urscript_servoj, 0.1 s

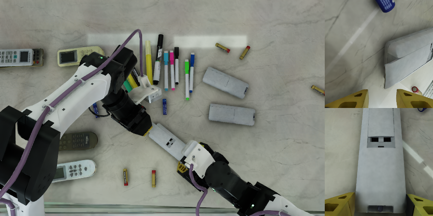R joints 55 83 13 29 3 4, 186 -58 15, 47 58 -67, 77 -64 -1, 44. L joints -27 124 84 -63 36 17, 260 62 25, -45 -44 -78, -48 -62 62, 24. Camera 151 -1 847, 20 1 -98, 0 -100 -1
servoj([0.9623, 1.4556, 0.2213, 0.5116, 0.0458, 0.0622]) # right
rq_move(134) # right
servoj([-0.4705, 2.1619, 1.4594, -1.1008, 0.6290, 0.3007]) # left
rq_move(189) # left

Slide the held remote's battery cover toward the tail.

rq_move(162) # right
servoj([-0.5357, 2.1438, 1.5882, -1.2141, 0.4293, 0.5685]) # left
rq_move(192) # left
